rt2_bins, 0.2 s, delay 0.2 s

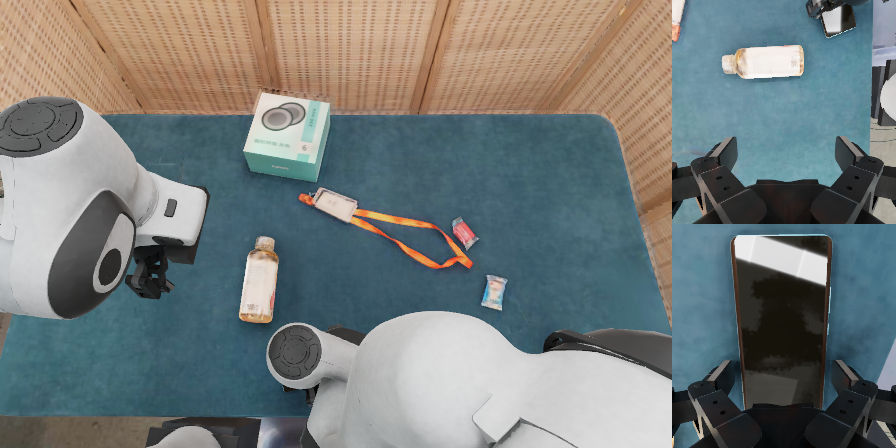R 202 49 12, -1 1 -100, -94 -34 0, 85. L 323 249 302, -2 2 -100, -100 0 2, 85. Camera 162 -9 908, 36 4 -93, 10 -99 0

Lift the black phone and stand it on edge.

0 128 128 127 128 128 128 12 128 128 128 128 128 128 0
